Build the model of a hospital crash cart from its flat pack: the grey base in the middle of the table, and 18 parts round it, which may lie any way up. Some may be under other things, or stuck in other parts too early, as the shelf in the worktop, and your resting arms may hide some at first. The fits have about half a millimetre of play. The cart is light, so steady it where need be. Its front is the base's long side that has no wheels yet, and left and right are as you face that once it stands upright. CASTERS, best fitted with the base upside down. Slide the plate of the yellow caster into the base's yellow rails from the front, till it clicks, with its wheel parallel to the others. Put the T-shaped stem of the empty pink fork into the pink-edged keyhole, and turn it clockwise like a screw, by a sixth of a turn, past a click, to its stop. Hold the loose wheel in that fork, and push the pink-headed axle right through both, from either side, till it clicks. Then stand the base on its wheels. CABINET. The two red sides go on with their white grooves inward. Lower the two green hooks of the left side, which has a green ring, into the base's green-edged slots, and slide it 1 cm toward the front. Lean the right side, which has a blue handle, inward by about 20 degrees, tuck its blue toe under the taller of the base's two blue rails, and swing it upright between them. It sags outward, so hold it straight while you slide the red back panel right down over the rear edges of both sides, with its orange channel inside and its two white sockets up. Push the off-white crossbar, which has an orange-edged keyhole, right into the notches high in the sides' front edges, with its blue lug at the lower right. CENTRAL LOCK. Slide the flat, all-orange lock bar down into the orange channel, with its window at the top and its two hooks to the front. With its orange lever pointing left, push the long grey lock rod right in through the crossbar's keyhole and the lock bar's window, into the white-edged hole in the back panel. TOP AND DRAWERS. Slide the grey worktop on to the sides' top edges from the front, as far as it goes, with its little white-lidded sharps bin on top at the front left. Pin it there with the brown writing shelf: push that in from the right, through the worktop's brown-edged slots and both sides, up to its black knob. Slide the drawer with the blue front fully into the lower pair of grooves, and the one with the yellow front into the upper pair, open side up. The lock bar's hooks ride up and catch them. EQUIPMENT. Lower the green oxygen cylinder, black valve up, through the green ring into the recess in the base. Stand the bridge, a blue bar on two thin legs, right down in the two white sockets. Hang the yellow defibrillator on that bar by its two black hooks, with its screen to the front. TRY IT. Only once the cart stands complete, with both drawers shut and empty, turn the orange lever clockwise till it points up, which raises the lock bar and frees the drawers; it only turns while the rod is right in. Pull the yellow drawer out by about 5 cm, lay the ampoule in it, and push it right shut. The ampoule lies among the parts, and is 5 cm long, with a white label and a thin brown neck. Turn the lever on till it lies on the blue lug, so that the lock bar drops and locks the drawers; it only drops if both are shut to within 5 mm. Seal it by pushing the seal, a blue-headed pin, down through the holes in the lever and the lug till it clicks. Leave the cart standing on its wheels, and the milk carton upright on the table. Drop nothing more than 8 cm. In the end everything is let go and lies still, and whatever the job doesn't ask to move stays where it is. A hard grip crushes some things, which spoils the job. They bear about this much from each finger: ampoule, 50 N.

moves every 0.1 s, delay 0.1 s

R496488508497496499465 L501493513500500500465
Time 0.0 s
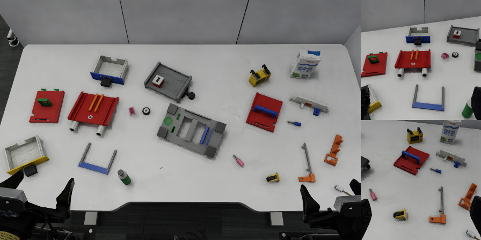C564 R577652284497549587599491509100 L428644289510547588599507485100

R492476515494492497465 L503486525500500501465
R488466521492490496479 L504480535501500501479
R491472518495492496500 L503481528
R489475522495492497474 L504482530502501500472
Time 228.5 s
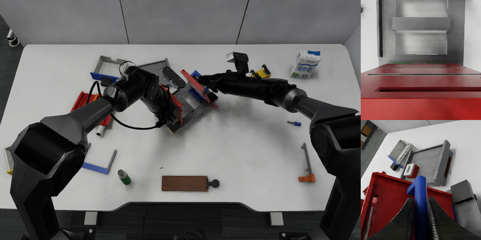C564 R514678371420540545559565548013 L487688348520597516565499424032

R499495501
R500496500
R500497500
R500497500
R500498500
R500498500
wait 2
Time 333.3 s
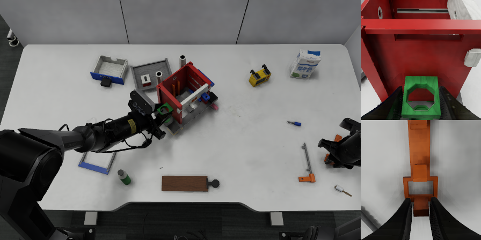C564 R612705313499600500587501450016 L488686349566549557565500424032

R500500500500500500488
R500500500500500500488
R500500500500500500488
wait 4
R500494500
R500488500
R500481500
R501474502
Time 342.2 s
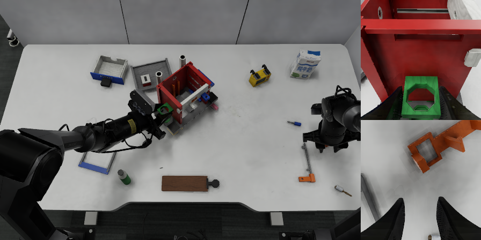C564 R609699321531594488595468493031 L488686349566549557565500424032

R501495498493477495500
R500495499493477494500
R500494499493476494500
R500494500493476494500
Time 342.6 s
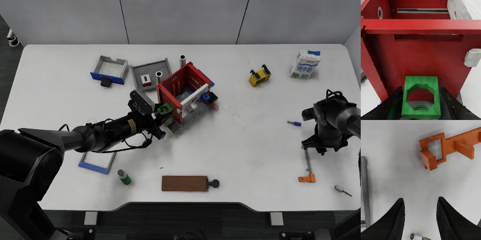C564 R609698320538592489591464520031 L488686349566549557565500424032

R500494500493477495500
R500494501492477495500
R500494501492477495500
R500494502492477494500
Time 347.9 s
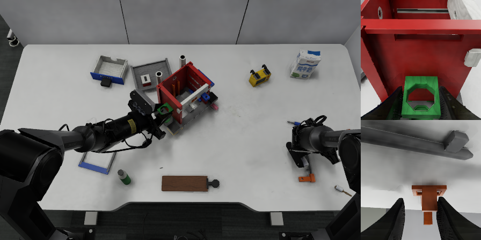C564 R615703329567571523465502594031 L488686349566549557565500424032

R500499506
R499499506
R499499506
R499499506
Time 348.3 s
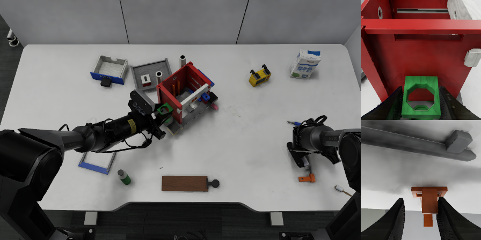C564 R615704330567571524465502594031 L488686349566549557565500424032

R499499505
R499499503501501500469
R500499501500501500469
R500500500500500500483
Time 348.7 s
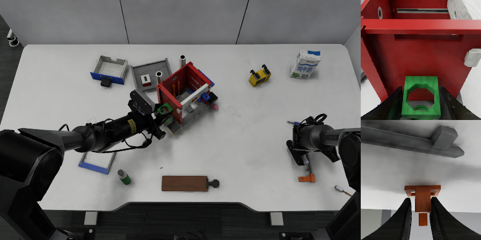C564 R615704331566571525465500594016 L488686349566549557565500424032

R500500499500500500488
R500500499500501500488
R500500499500500500488
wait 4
R500493499
R500486500
R499478501501501500490
R498472503
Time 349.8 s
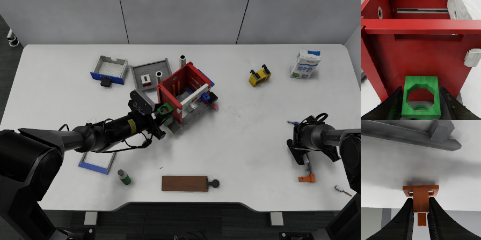C564 R615702331566571524466500594013 L488686349566549557565500424032

R492470510505503503490
R486470515508504505490
R477473522512506508490
R472476526514508510490
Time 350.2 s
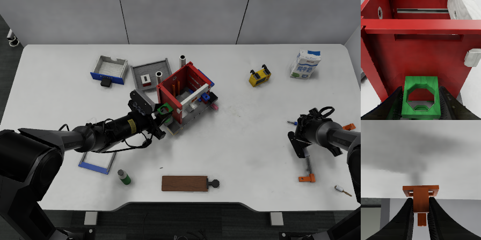C564 R612694334564573526469493595013 L488686349566549557565500424032

R468478527515509512490
R467478527516509514490
R474482520512507511490
R473481519512507511490
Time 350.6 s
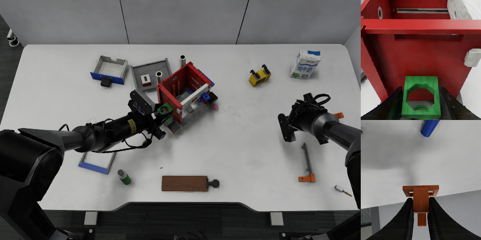C564 R603689342557576532480476595013 L488686349566549557565500424032

R469479520512506513490
R472481518511506511490
R470479518511505513490
R467478519512506514490
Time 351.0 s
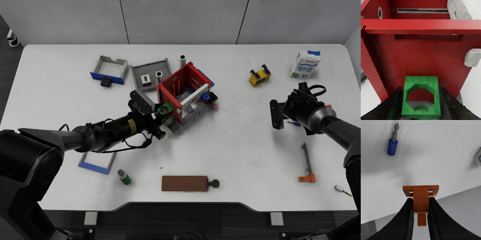C564 R594685348550578537489463592013 L488686349566549557565500424032

R470479517511505513490
R467477517511505514490
R465475516511504515490
R466476515510504514490
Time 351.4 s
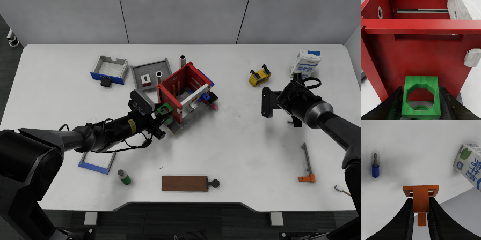C564 R585680353542581542500453588013 L488686349566549557565500424032

R460472515510504517490
R454468516511504519490
R448463516512504522490
R445460514512504524490
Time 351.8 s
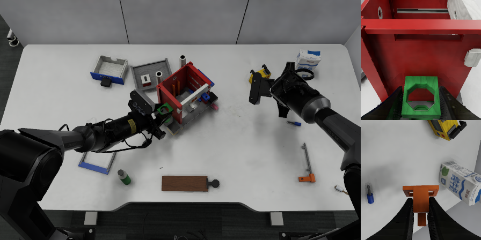C564 R575674358532582548511447584013 L488686349566549557565500424032

R445458512511504525490
R444457509510503525490
R444455506509502525490
R443453504508501525490
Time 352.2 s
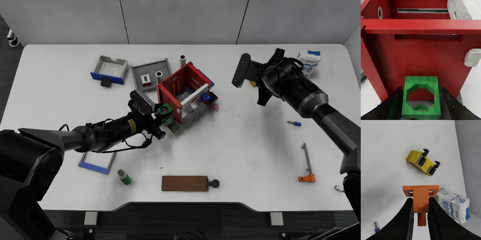C564 R556662363512582557531443576013 L488686349566549557565500424032

R443453501507501526490
R443452499506501526490
R444453497505500527490
R444454495504500527490
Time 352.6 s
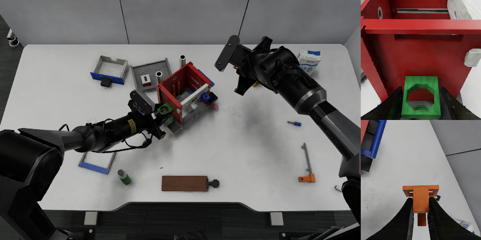C564 R538650364492578562547448572013 L488686349566549557565500424032

R447460494502500526490
R450465495501500524490
R459472496500500520490
R458482499498501519490
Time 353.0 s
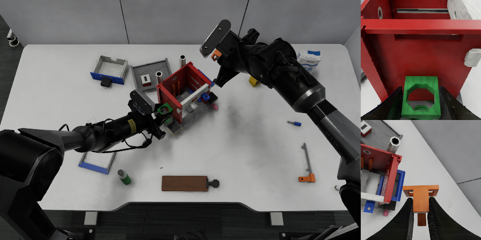C564 R523640362473573563560461570013 L488686349566549557565500424032

R454488500496502521490
R462491501496502517490
R464501504495503516490
R465510507493504515490
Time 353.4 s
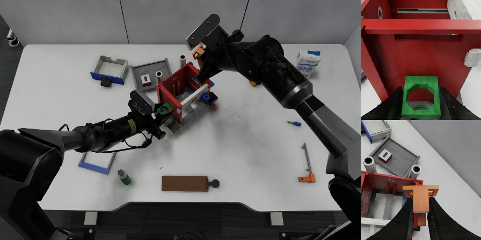C564 R511639362463571559567477570013 L488686349566549557565500424032

R473507506495503512490
R475508506495503511490
R476507506495504510490
R480501505498503509490
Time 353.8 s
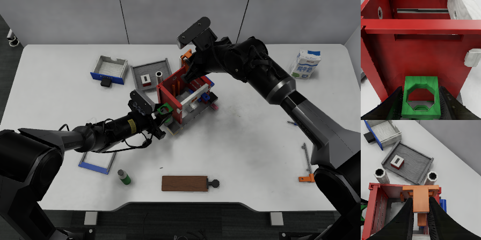C564 R505646364459573554572490568013 L488686349566549557565500424032

R481503504498503508490
R483503504499502507490
R485501504500501506490
R487501504501501505490
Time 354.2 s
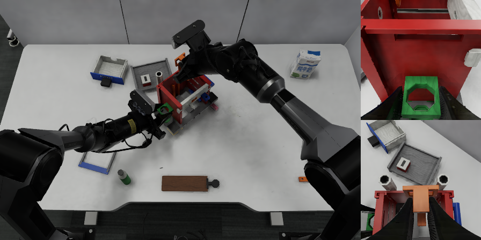C564 R501650365457574552575497566013 L488686349566549557565500424032

R489500503502501505490
R490500503502500505490
R492499502502500504490
R493501501501500503490
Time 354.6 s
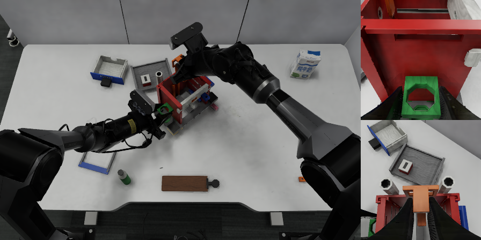C564 R499652365456573552576500565013 L488686349566549557565500424032

R495502501
R495503501
R496503501502499502490
R495500502502499502490
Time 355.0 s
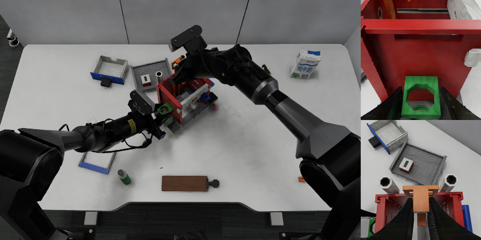C564 R499654365456573552576500565013 L488686349566549557565500424032

R496497502503499502490
R496495502503499502490
R496494502503500502490
R496494502503500502490
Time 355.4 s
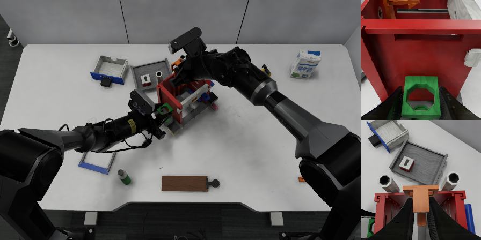C564 R498656365456573551576501565013 L488686349566549557565500424032

R496494502503500502490
R497494501
R497496500
R498497499
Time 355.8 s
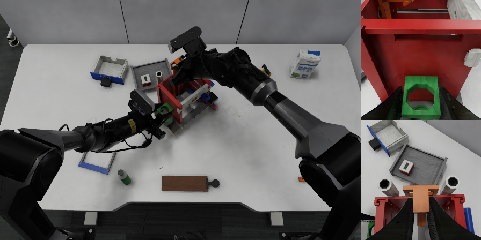C564 R498656366455572553576501564013 L488686349566549557565500424032

R499497499
R500498499
hold
hold
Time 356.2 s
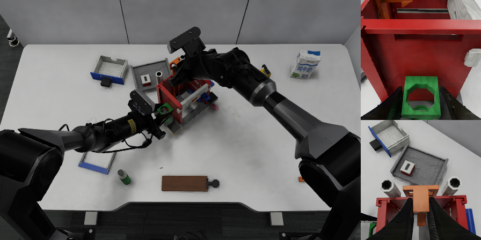C564 R497655365455572553576501565013 L488686349566549557565500424032

R500498500
R500498500
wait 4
R500500501
R500501501
R500502501
R500502501500499500490
R500502501
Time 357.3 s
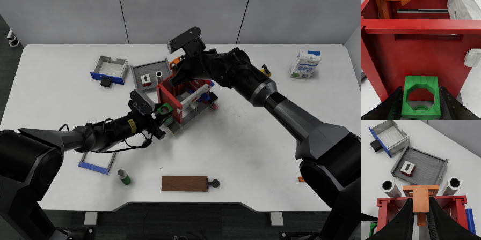C564 R497655365454571553576501565013 L488686349566549557565500424032

R500503501
R500504501
R500504501
R500505500
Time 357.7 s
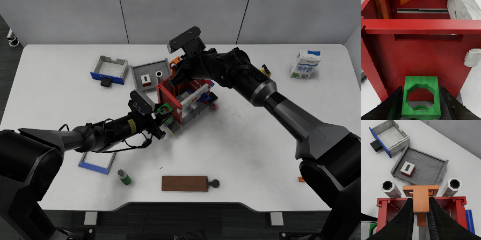C564 R497655366454571553576500565013 L488686349566549557565500424032

R500506500
R499507500
R498506501
R501506501
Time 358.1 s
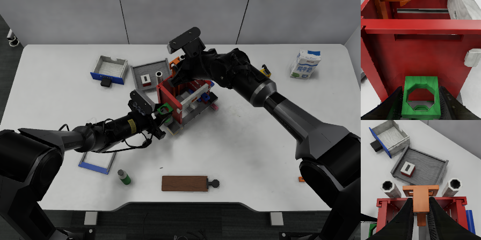C564 R497655366454571553576500565013 L488686349566549557565500424032

R503506501
R502506499
R500506497
R498504499
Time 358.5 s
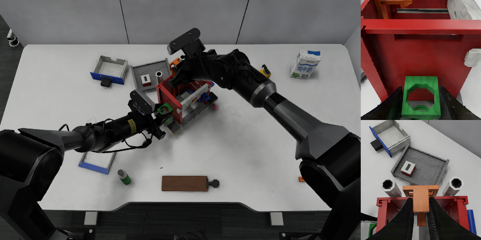C564 R497656365454571553576500566013 L488686349566549557565500424032

R498503501
R499503502
R500503502
R501504502
R501505502
R501505501
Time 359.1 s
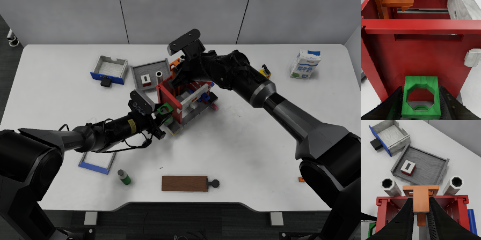C564 R497656365454571553576500565013 L488686349566549557565500424032

R500505501
R500505500
R500505500
R500505500
R500504500
R500504500
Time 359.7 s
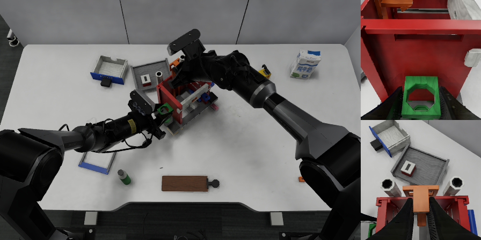C564 R497656365454571553576500565013 L488686349566549557565500424032

R500503500
R500503500
R500503500
R501502500
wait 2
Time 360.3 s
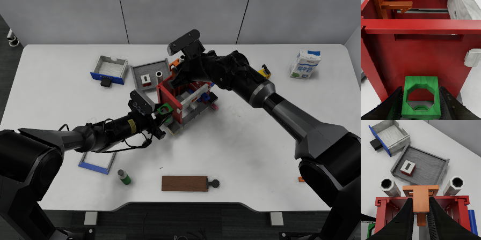C564 R497657365454571553576500565013 L488686349566549557565500424032

hold
R501504500
R501507500499500499490
R501509500
R501508499
R500509499
R500510499
